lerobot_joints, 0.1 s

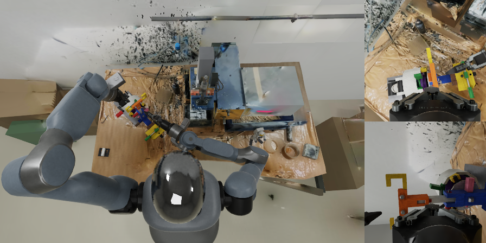R joints -26 62 -39 117 127 20 19, 436 194 255, 59 80 -13, -7 -10 -99, 0. L joints 66 72 -26 -109 -103 22 43, 445 254 372, 27 -17 -95, -81 -56 -13, 0. Camera -16 -15 1283, 36 1 -93, -1 -100 -1
{"right_j1.pos": -25.9, "right_j2.pos": 61.7, "right_j3.pos": -38.8, "right_j4.pos": 117.3, "right_j5.pos": 126.9, "right_j6.pos": 20.4, "right_j7.pos": 19.0, "right_grip.pos": 0, "left_j1.pos": 66.3, "left_j2.pos": 71.7, "left_j3.pos": -26.0, "left_j4.pos": -108.9, "left_j5.pos": -103.3, "left_j6.pos": 21.9, "left_j7.pos": 43.4, "left_grip.pos": 0}

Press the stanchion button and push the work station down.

{"right_j1.pos": -25.9, "right_j2.pos": 61.7, "right_j3.pos": -38.8, "right_j4.pos": 117.4, "right_j5.pos": 126.9, "right_j6.pos": 20.3, "right_j7.pos": 19.0, "right_grip.pos": 0, "left_j1.pos": 68.1, "left_j2.pos": 72.9, "left_j3.pos": -27.4, "left_j4.pos": -108.0, "left_j5.pos": -103.4, "left_j6.pos": 22.2, "left_j7.pos": 43.5, "left_grip.pos": 0}
